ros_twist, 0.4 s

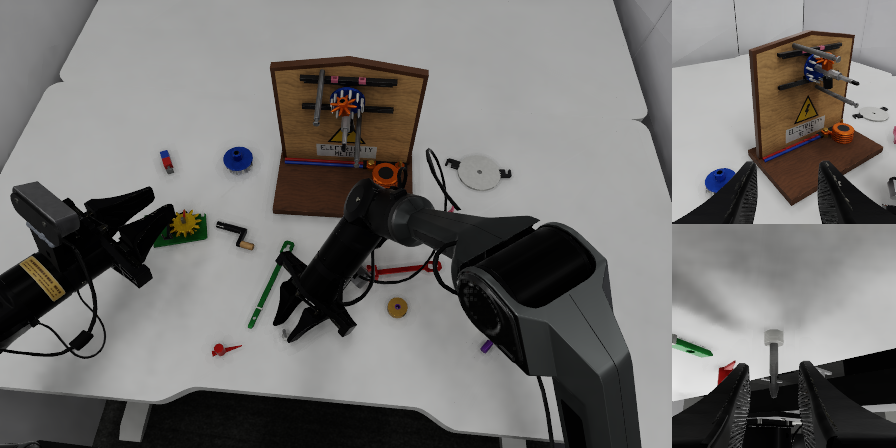R 226 45 35, -52 49 -70, -69 -72 1, 24. L 296 204 219, 82 -54 -17, -55 -84 0, 31. Camera 16 -43 702, 50 5 -87, 10 -99 0

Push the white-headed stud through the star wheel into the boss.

right_twist: {linear: {x: -0.015, y: 0.012, z: -0.022}, angular: {x: 0.00, y: 0.00, z: 0.01}}
right_gripper: {position: 0.025}
left_twist: {linear: {x: 0.000, y: 0.000, z: 0.000}, angular: {x: 0.00, y: 0.00, z: 0.00}}
left_gripper: {position: 0.032}
